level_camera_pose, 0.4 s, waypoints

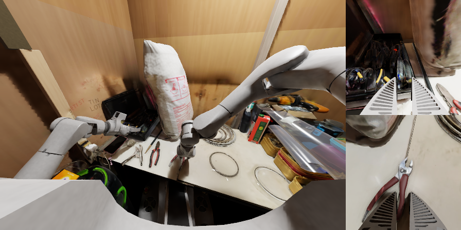R 79 567 417, 3 94 34, 100 0 -8, 31. L -271 457 579, 34 61 72, 91 -1 -42, 36. Base. Camera 587, 0 50 87, 100 0 0
R520642354503594534600500492031 L432614395534561572591499458036 B500500500

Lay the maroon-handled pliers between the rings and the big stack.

R519641355503594534600500492032 L438616423525567570594500466038
